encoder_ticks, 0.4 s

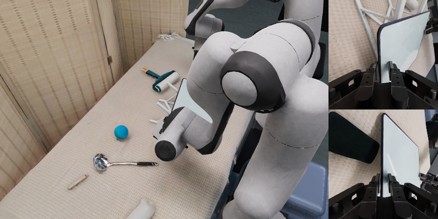R joints -7 19 -14 -137 46 114 45, 386 -261 81, -18 71 -68, -48 54 69, 15. L joints -18 7 0 -159 -102 136 45, 331 31 76, 10 -74 -66, -25 -66 71, 20. Camera 119 638 959, 29 -58 -76, -89 -45 0
1968,2263,1888,491,2572,3340,2562,15,1844,2122,2052,244,892,3596,2560,20

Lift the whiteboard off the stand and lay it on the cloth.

1968,2205,1879,468,2544,3320,2590,0,1837,2037,2044,205,923,3615,2491,0
